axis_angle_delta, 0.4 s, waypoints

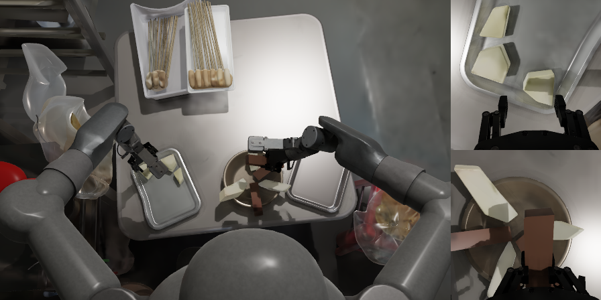R 423 -76 133, 2 50 -87, 100 -3 1, 20. L 437 299 86, -11 -13 -98, -73 69 -1, 55. Camera 78 29 1347, 30 1 -95, 0 -100 -1

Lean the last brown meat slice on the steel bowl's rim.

right position: 0.1 5.3 -1.2; rotation: 0.31 0.00 -0.95 13.5; gripper: 1.4
left position: 0.2 1.9 -1.0; rotation: 0.83 -0.50 -0.24 1.9; gripper: 5.6
